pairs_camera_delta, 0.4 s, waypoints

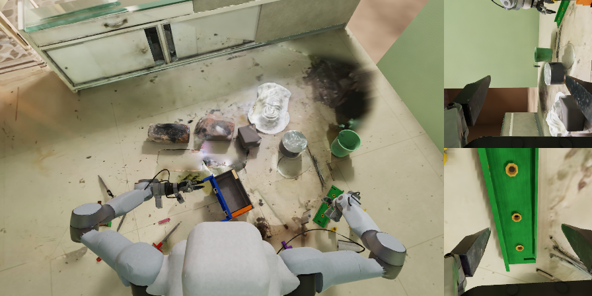R 627 334 1433, 12 23 97, -79 -56 23, 85. L -95 185 1239, 99 -11 7, -2 40 91, 85. Camera 1509, 2 -41 -91

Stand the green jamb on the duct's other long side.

R: position x=+18 y=+4 z=+10 rotation rx=+1.5 ry=+1.3 rz=-1.5 grip=+1 | L: position x=+0 y=+0 z=+0 rotation rx=+0.0 ry=+0.0 rz=-0.2 grip=+1
